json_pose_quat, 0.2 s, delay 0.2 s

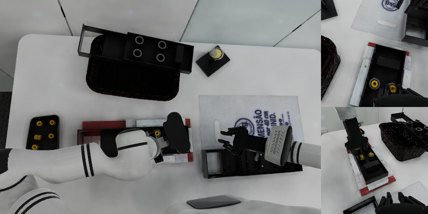R 215 -100 109, 27 65 -71, 92 -39 0, 15. L 193 106 79, 7 -27 -96, -96 -27 1, 15. Camera 148 208 858, 22 -14 -97, -4 -99 14
{"right": {"position": [0.215, -0.100, 0.109], "rotation": [0.212, -0.771, -0.511, -0.316], "gripper": 0.015}, "left": {"position": [0.193, 0.106, 0.079], "rotation": [0.086, 0.789, -0.598, 0.110], "gripper": 0.015}}

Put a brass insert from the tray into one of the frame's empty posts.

{"right": {"position": [0.215, -0.101, 0.109], "gripper": 0.016}, "left": {"gripper": 0.030}}
